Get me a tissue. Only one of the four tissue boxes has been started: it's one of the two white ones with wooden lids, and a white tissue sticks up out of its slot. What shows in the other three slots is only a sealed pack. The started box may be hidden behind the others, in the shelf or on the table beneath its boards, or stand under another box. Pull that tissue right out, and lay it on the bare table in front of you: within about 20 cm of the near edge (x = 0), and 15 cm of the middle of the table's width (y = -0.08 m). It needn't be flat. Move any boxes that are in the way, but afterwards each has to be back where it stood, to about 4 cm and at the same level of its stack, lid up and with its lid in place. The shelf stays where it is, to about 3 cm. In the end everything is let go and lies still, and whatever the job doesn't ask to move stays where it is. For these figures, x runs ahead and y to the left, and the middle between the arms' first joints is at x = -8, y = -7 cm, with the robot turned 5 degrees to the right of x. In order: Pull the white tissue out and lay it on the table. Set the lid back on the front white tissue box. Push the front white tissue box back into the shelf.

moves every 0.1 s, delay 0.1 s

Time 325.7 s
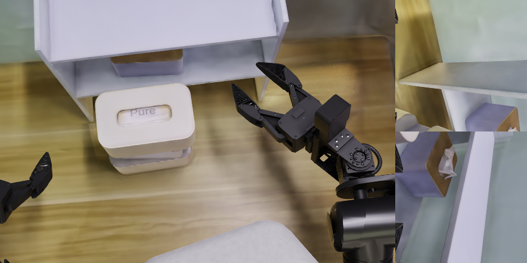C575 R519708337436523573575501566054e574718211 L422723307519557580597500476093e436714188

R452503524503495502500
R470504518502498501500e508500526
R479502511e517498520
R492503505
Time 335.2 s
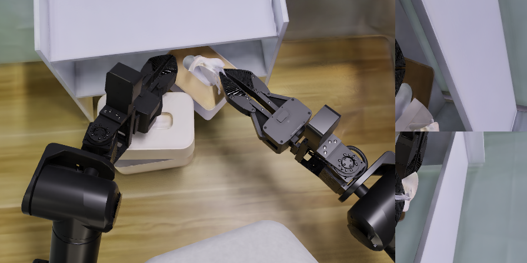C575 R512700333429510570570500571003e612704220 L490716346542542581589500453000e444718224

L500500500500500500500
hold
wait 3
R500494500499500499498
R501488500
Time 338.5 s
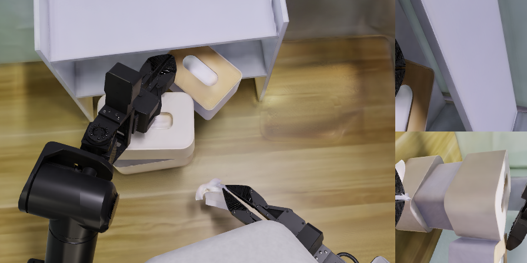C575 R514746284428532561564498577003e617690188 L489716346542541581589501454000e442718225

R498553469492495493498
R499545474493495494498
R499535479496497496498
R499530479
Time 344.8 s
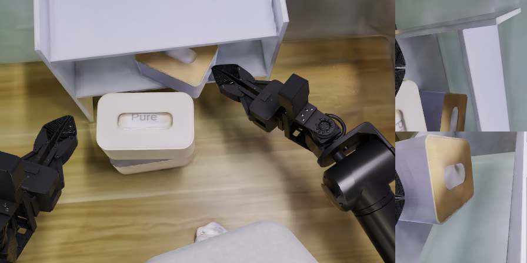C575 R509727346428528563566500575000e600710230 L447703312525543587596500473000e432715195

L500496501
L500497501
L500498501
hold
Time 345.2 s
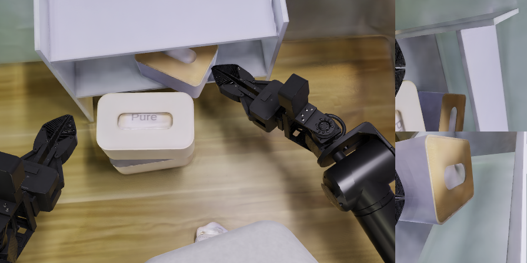C575 R509727346428528563566500575000e599710230 L447703312524543587596500473000e432715195

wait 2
R497500505
R494500509500502500500
R490499514500503500500
R488499516500504500500
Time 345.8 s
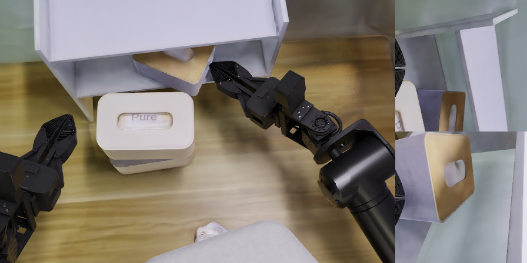C575 R507728349429528565567500574000e597711233 L447703313524542587596500473000e432715195

R487498517501504500500
R486499516501503500500
R485499516500503500500
R485499516500504500500
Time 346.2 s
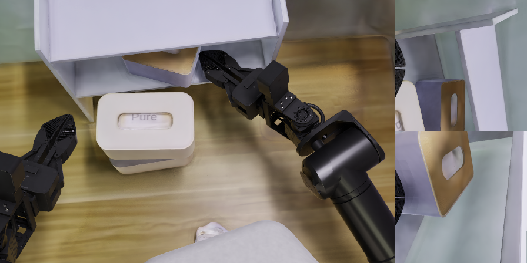C575 R501728355433528568571500570000e590713237 L447703313524542587596500473000e432715195

R485498515500504501500
R484499514500504500500
R487499512
R488499509500502500500
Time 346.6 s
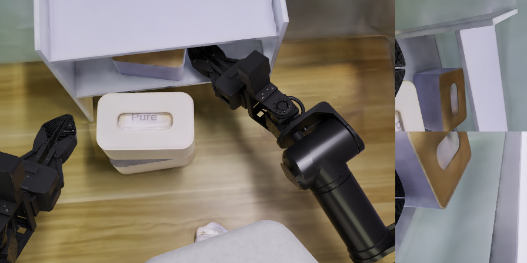C575 R496728360436528572574500567000e584714241 L447703313524542587596500473000e432715195

R495500506
R498500502e503498504
Re505498502
hold
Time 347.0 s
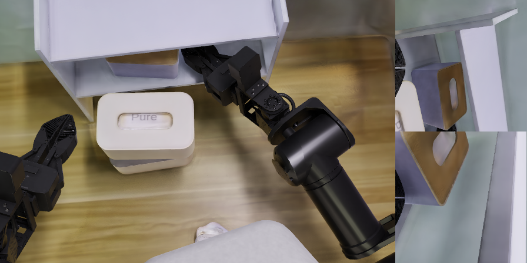C575 R494727362437528572575500566000e582713243 L447703313524542587596500473000e432715195

hold
hold
R507499495
R513499490
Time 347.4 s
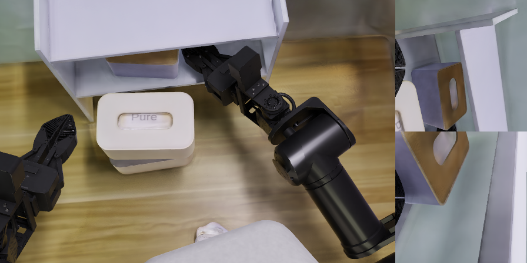C575 R494727362437528572575500566000e583713243 L447703313524542587596500473000e432715195

R524499480
R532499473500501500500
R543499461500503500500
R549498453500505500500
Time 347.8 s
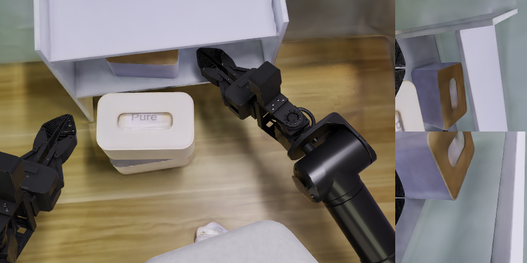C575 R506726351438527574576500565000e593712231 L447703313524542587596500473000e432715195

R545499455500504500500
R538499461500503500500
R527500474
R518501484499502500500
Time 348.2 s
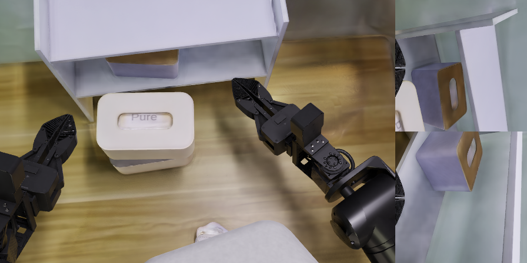C575 R520726337441527576579500561000e603709215 L447703313524542587596500473000e432715195

R509500493
R504499498
hold
hold
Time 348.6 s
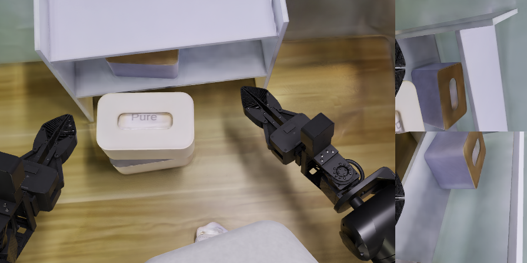C575 R523726335442527577580500560000e605707211 L447703313524542587596500473000e432715195

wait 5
R500500500500500500540 L500500500500500500540
R500500500500500500540 L500500500500500500540
R500500500500500500540 L500500500500500500540
R500500500500500500540 L500500500500500500540
R500500500500500500537 L500500500500500500536
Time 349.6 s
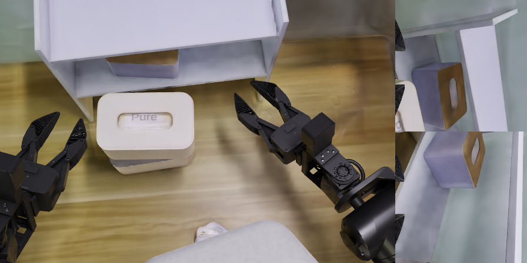C575 R523725335442527577580500560042e606707211 L447703313524542587596500473042e432715195

R500500500500500500526 L500500500500500500526
R500500500500500500513 L500500500500500500512
R500500500500500500505
hold
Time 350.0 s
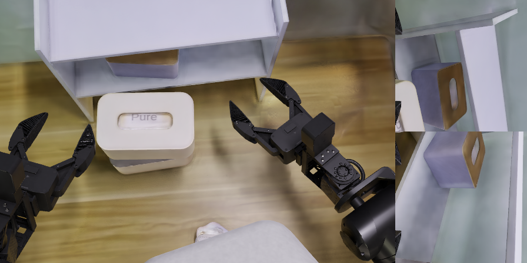C575 R523725335442527577580500560073e606707211 L447703313524542587596500473073e432715195

hold
hold
hold
hold
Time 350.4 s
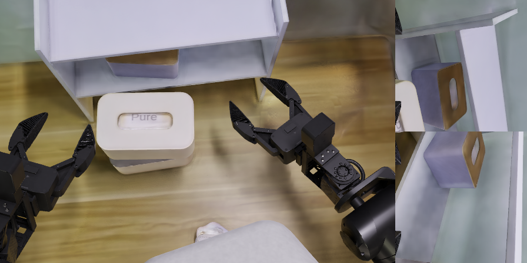C575 R523725335442527577580500560073e606707211 L447703313524542587596500473073e432715195

hold
hold
hold
hold
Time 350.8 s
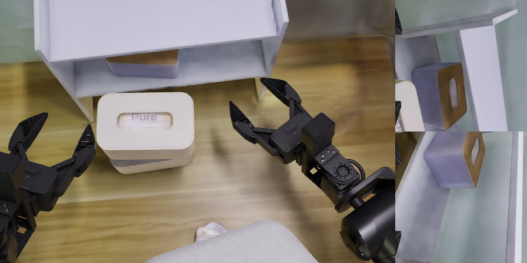C575 R523725335442527577580500560073e606707211 L447703313524542587596500473073e432715195

hold
hold
hold
hold
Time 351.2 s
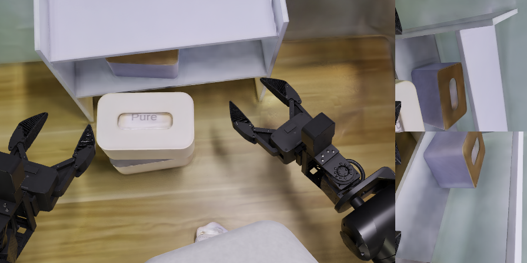C575 R523725335442527577580500560073e606707211 L447703313524542587596500473073e432715195

done
